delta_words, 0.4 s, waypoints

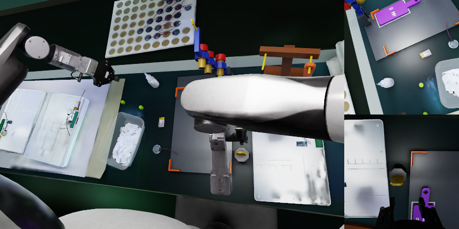R -73 666 156, 1 100 -2, -100 1 9, 44. L -429 629 389, 42 91 0, -43 20 -88, 0. Camera 773, -32 89 33, 94 34 0

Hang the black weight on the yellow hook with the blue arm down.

R right 18 up 2 near 26 tipaway 1 open 1 L right 120 up 30 away 10 tipnear 16 ccw 20 tipright 8
